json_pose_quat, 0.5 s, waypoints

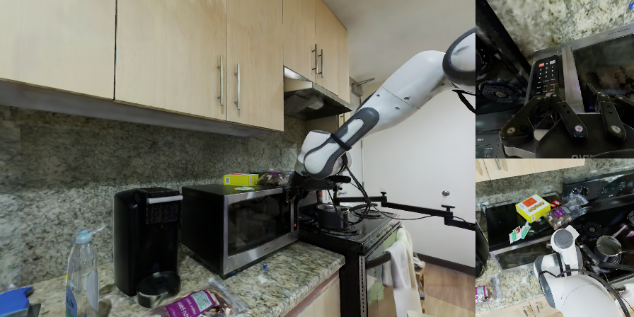R 519 -333 181, 39 -31 -86, 63 78 0, 46. Camera 327 539 353, 47 -88 4, -88 -47 0
{"arm": {"position": [0.519, -0.333, 0.181], "rotation": [0.246, 0.321, 0.911, -0.085], "gripper": 0.046}}

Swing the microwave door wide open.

{"arm": {"position": [0.517, -0.333, 0.180], "rotation": [0.244, 0.319, 0.912, -0.083], "gripper": 0.003}}
